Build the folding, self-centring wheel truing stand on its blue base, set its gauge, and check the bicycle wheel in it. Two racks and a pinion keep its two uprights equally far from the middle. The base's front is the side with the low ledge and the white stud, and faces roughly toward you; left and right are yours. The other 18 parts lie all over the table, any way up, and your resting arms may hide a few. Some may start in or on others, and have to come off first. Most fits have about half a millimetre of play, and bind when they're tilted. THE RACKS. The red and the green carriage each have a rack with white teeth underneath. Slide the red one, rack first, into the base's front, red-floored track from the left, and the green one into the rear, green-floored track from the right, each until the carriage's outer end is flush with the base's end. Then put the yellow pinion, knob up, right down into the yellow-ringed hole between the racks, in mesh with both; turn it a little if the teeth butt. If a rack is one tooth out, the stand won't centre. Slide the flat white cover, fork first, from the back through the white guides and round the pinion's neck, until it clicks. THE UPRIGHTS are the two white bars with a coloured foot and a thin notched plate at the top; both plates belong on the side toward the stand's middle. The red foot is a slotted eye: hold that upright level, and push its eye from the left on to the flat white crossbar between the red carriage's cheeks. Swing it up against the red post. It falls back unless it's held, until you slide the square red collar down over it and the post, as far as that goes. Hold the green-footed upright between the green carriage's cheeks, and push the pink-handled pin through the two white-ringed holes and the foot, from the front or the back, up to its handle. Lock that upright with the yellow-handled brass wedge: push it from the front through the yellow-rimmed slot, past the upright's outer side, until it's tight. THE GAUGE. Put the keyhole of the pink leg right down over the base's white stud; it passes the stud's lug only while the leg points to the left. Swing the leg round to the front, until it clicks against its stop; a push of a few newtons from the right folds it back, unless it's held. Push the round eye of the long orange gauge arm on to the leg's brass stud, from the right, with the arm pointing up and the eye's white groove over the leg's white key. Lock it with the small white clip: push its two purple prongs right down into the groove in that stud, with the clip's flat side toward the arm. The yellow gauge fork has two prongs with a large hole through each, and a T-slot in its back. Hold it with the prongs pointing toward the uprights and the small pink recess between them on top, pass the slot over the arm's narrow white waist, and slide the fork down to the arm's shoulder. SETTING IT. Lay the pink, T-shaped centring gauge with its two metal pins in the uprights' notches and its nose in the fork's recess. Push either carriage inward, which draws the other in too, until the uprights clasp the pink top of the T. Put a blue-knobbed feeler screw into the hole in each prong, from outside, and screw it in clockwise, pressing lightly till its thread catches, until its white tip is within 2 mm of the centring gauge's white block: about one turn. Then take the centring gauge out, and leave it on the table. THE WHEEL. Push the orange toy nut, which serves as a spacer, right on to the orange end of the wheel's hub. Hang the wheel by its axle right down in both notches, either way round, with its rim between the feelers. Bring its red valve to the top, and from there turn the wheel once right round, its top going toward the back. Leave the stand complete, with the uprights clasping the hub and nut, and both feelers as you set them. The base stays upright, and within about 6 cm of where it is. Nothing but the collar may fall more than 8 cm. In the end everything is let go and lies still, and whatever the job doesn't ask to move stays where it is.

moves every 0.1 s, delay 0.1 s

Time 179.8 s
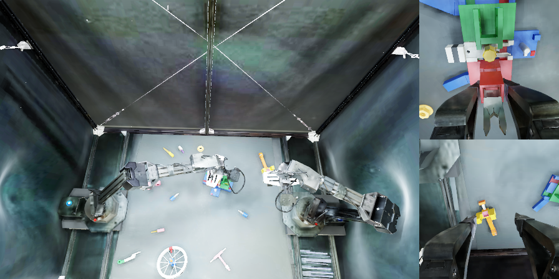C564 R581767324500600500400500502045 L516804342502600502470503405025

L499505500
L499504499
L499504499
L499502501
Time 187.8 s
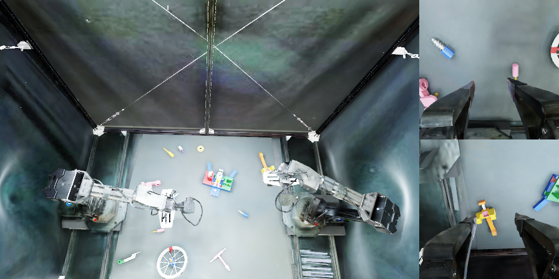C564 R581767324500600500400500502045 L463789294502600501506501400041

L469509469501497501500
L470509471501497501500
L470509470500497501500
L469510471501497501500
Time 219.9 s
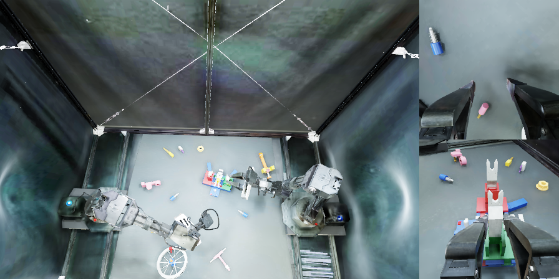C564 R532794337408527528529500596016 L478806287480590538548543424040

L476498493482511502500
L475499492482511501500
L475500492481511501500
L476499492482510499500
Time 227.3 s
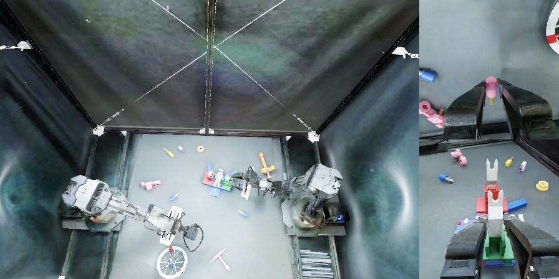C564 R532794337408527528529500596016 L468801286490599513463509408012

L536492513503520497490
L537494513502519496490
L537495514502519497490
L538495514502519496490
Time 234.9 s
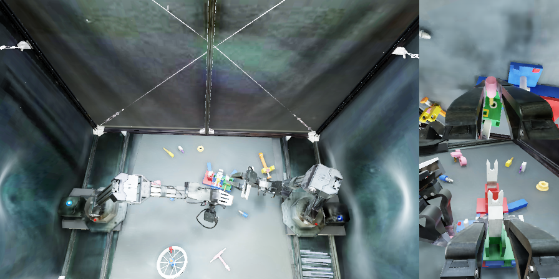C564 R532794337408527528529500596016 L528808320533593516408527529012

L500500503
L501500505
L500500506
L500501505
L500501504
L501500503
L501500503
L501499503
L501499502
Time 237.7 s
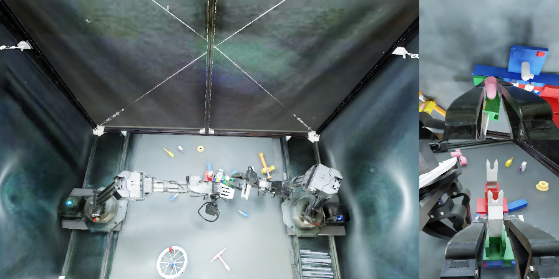C564 R532794337408527528529500596016 L530809327532593516408527529012

L500500502
L501499502
hold
hold
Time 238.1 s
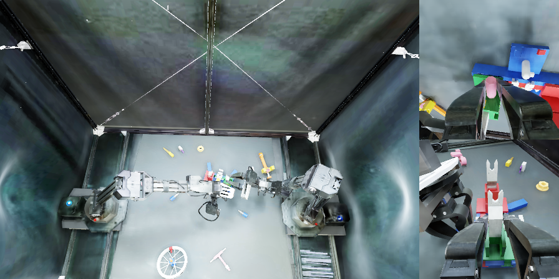C564 R532794337408527528529500596016 L530809328532593516408527529012

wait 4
L500500500500500500522
L500500500500500500522
L500499500500500500517
hold
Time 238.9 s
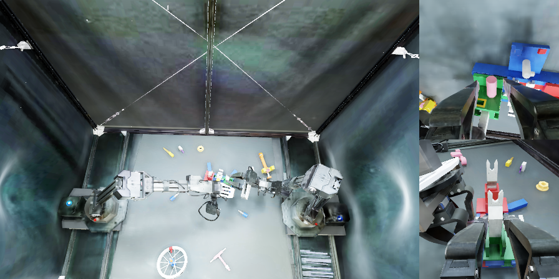C564 R532794337408527528529500596016 L530809328532593516408527529032

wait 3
L499496495
L497492491
L495484480
L493475471
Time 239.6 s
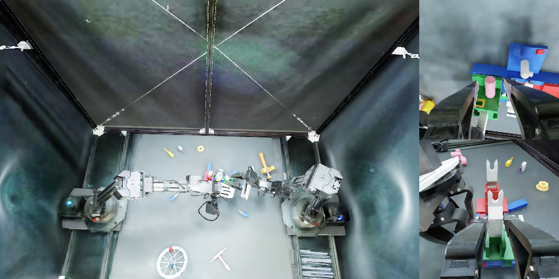C564 R532794337408527528529500596016 L529808328531594517408526528032

L492475472499497499500
L491480481498493498500
L485484490497486498500
L480483495497482499500
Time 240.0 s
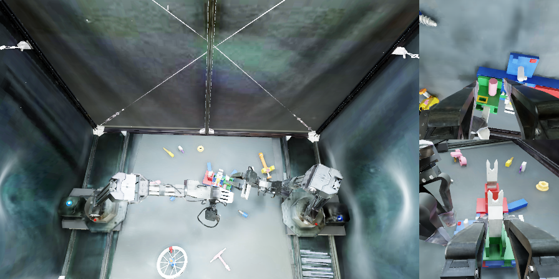C564 R532794337408527528529500596016 L526802321531594517406528518032

L474482494497480499500
L470483492497480499500
L468485492497480499500
L466487493498481500500
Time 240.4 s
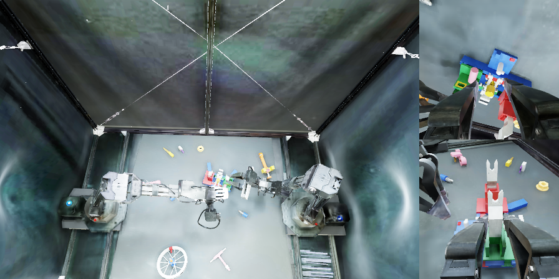C564 R532794337408527528529500596016 L517798321527594521405529491032

L465488495498480500500
L464489495499480500500
L465490495499480499500
L465491497499480499500
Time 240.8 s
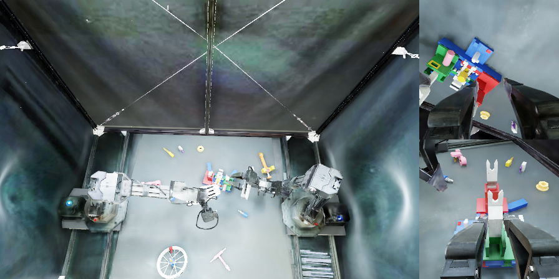C564 R532794337408527528529500596016 L506794321521595525411529466032

L465493498500480499505
L465494499500480499505
L466494499501480499500
L467495500501480499500
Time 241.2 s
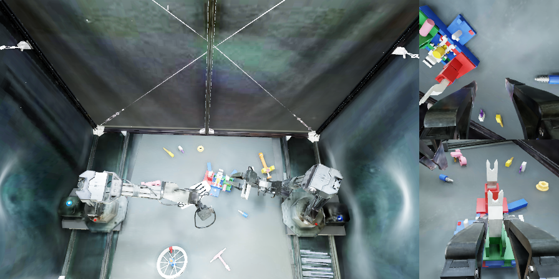C564 R532794337408527528529500596016 L495792322516594529424530443037

L469496501501480498500
L470497501502481498500
L471499503502481498500
L471499503503481498500
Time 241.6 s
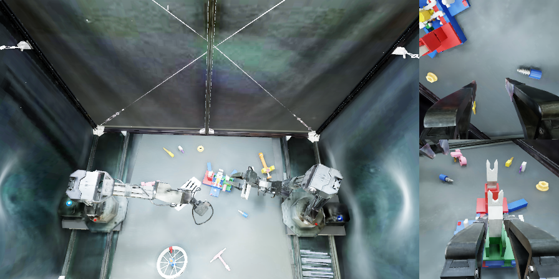C564 R532794337408527528529500596016 L487791323511594533440533427037

L472500504503480498500
L474501505503480498500
L476501505503480498500
L476502506504480498500
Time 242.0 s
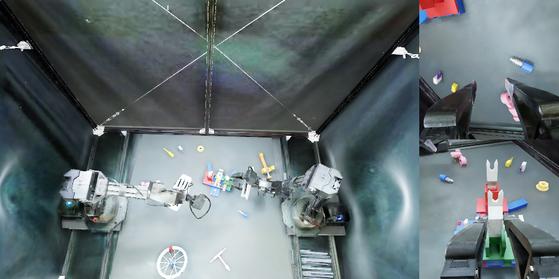C564 R532794337408527528529500596016 L478790325505593537465537414037

L477502508504480498500
L478502508504480497500
L479503510505480497500
L480504512506480498500
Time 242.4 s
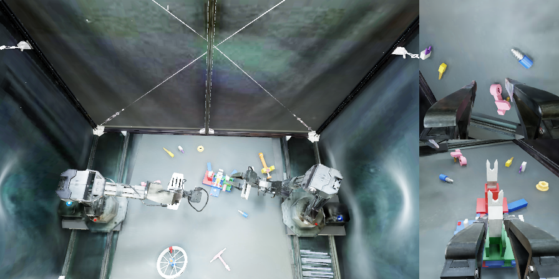C564 R532794337408527528529500596016 L471790327499591541490541409037

L481504513506480498500
L482505513506480498500
L482505514506479498500
L484505514506480498500
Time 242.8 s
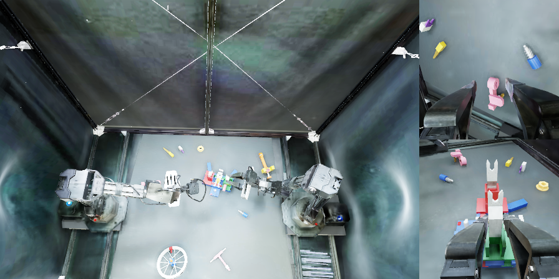C564 R532794337408527528529500596016 L467790331493589546515546413037

L485507514507480498500
L485509514507480499500
L486510514508480499500
L487510515508480499500
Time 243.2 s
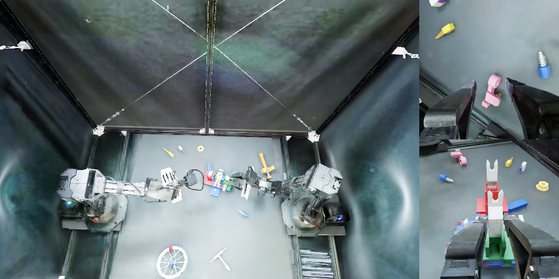C564 R532794337408527528529500596016 L464791335487587548537550421037

L489510515508480499500
L490510515508480499500
L493509515509480498500
L495508516509481497500
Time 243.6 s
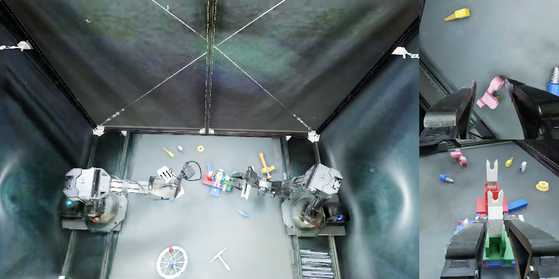C564 R532794337408527528529500596016 L461794340477583551559554440037

L497508516510481497500
L497509517510481497500
L498508517510481497500
L499509517510481497500
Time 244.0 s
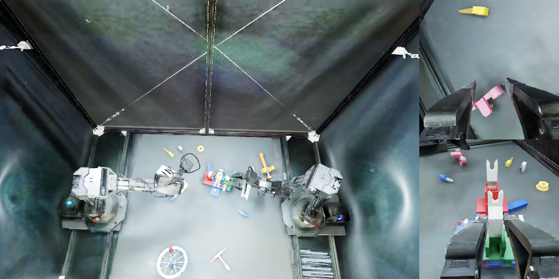C564 R532794337408527528529500596016 L460796345469579553574555462037

L500508517511482497500
L500508517512482496500
L501509518512482496500
L502509518512483496500
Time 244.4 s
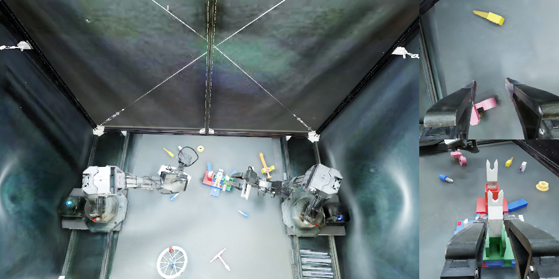C564 R532794337408527528529500596016 L461798350462575554584552487037

L503509518512483496500
L503509517512483495500
L503509517513483495500
L503509517513483495500
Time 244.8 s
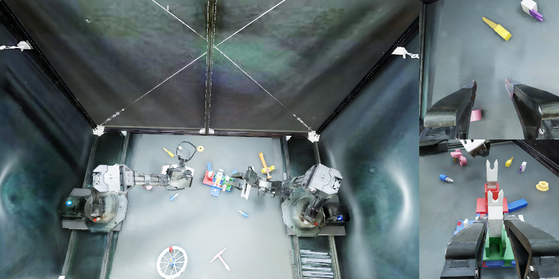C564 R532794337408527528529500596016 L463801356456571555588545513037

L504509518513484495500
L504509518513484495500
L504510518514485495500
L505509517514485494500
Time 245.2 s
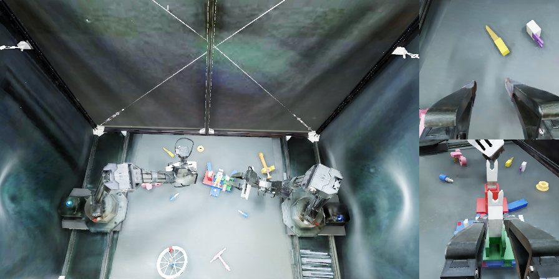C564 R532794337408527528529500596016 L465803361451567556587535534037

L504509516514485494500
L503509515514486495500
L502506511510491497500
L500505510509492498500
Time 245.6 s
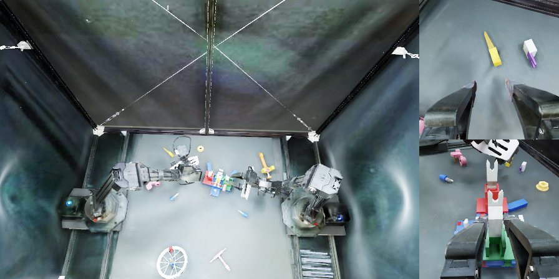C564 R532794337408527528529500596016 L467807366447563556581520555037

L499505509509492497500
L499505509509492497500
L498505508507494499500
L498504507508494499500
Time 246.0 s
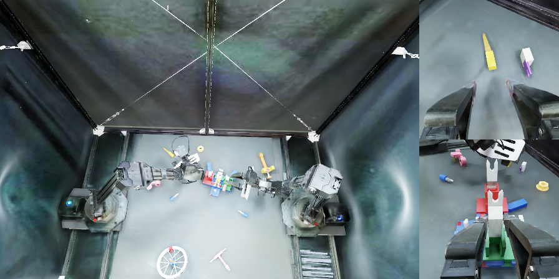C564 R532794337408527528529500596016 L468808368445561557577510563037

L497505507509493498500
L495505508510492498500
L496504506506495499500
L497501503503498501500
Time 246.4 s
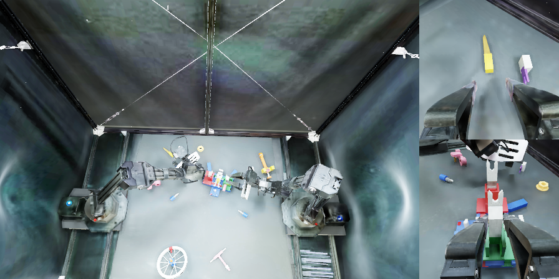C564 R532794337408527528529500596016 L468810370443559557571501570037

L497501502
L497500501
L497500501
L497500502
L497501501
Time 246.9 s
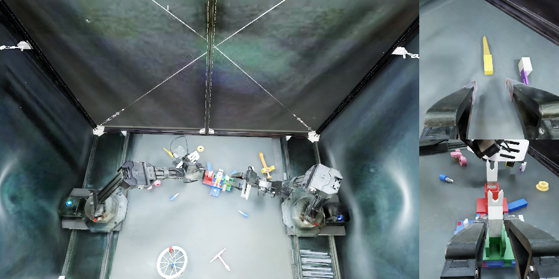C564 R532794337408527528529500596016 L468809371442558557571501571037

L498501501
L498501500
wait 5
L494505504
L489510509
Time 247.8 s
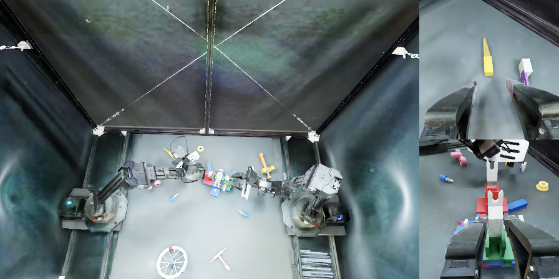C564 R532794337408527528529500596016 L467810371442557558571501571037

L488511511
L491509509501499500500
L493507507
L494506505
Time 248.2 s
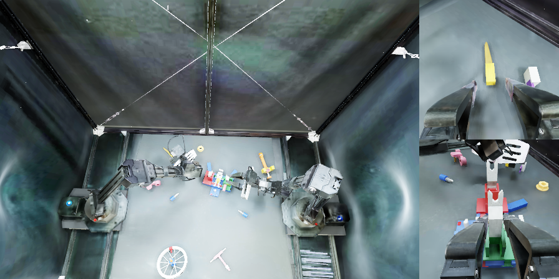C564 R532794337408527528529500596016 L463813374441556558570500571037

L495506505
L495506505
L496505504
L497505503
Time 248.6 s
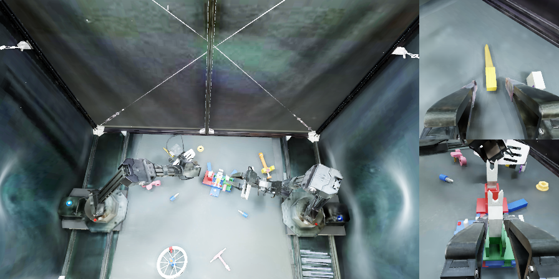C564 R532794337408527528529500596016 L462815376441556558570500571037

L496505503
L497504502
L499502502
L500501500
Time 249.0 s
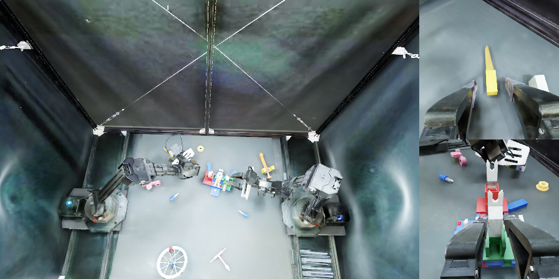C564 R532794337408527528529500596016 L461816377441556558570500571037

hold
hold
L500501499499501500463
L499501500499500501463
L500500500500500500477
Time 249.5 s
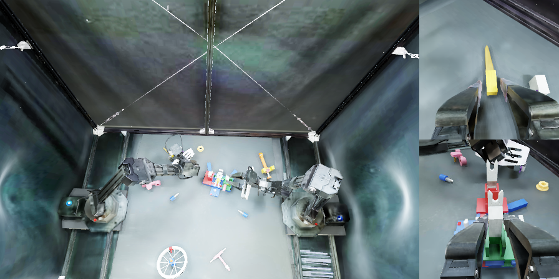C564 R532794337408527528529500596016 L461816377441556558570501571012

L501500500500500500488
L501500500500501500489
L500500500500500500489
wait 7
L500495500
L500491500
L500481500
L501471500
